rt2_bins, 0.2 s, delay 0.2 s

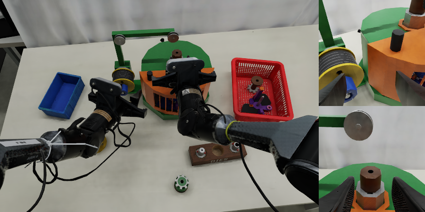R 436 -42 209, 98 9 -18, 8 -100 -3, 40. L 377 103 155, 85 -36 -38, -37 -93 3, 53. Camera -6 8 716, 51 1 -86, -1 -100 -2

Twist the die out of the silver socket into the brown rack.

0 128 128 128 128 128 128 151 128 128 128 128 128 128 116
